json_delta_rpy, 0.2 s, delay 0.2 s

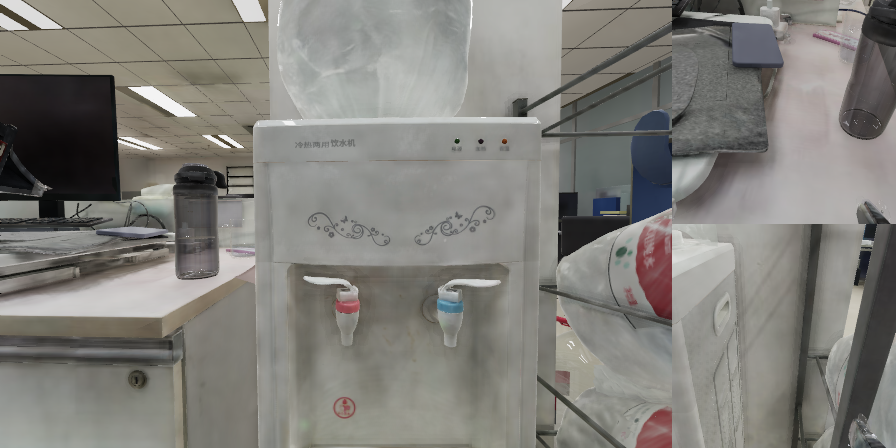R 246 -298 155, 100 -2 -6, -2 -100 2, 88. L 342 348 137, 94 11 -34, 11 -99 -1, 87. Camera 74 -10 108, 100 1 -3, 1 -100 -1

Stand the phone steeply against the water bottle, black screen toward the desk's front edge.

{"left": {"position": {"x": 23.9, "y": 11.7, "z": -1.7}, "rotation": {"roll": 0.1, "pitch": 2.7, "yaw": 1.2}}}
